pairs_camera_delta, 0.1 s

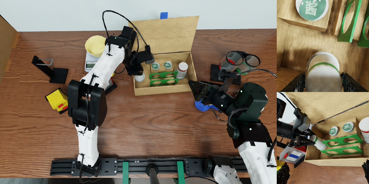R 220 -34 602, -52 -58 63, 78 -1 63, 77. L 6 -106 786, 40 26 88, 28 88 -38, 39. Camera 799, -3 -35 -94

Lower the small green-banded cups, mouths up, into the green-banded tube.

R: position x=-54 y=-2 z=+7 rotation rx=-9.3 ry=-24.2 rz=+8.6 grip=+1 | L: position x=+11 y=-27 z=-40 rotation rx=+3.5 ry=+2.1 rz=+1.1 grip=-6
